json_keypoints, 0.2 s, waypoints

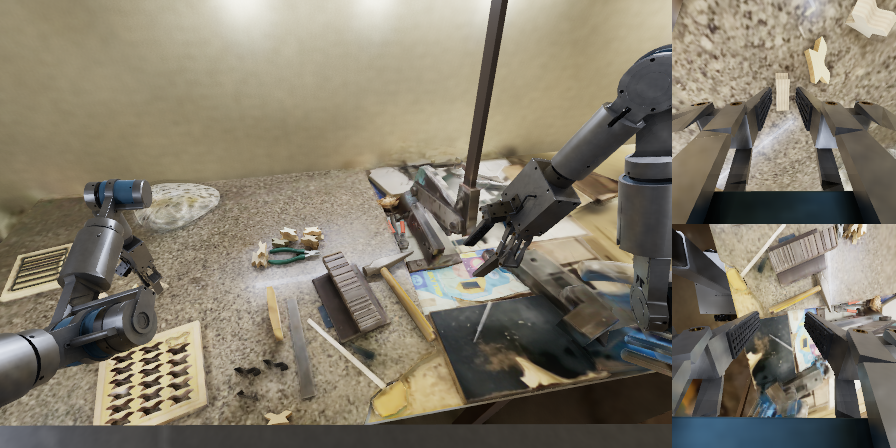R 436 -270 327, 14 19 -97, 99 0 14, 59. L 568 517 39, 6 11 -99, 48 87 12, 32. Base. Camera 50 -4 806, 71 0 -71, 0 -100 0
{"right": {"points": [419.9, -292.6, 443.9, 397.3, -270.1, 321.6, 475.5, -269.8, 332.8]}, "left": {"points": [561.0, 503.5, 158.0, 581.0, 539.1, 42.2, 555.9, 494.0, 35.7]}, "base": [0.0, 0.0, 0.000]}

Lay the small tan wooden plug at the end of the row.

{"right": {"points": [419.9, -292.6, 443.9, 396.9, -270.2, 321.6, 475.9, -269.8, 332.8]}, "left": {"points": [562.0, 503.6, 163.9, 592.4, 557.2, 50.6, 546.5, 476.0, 39.0]}}
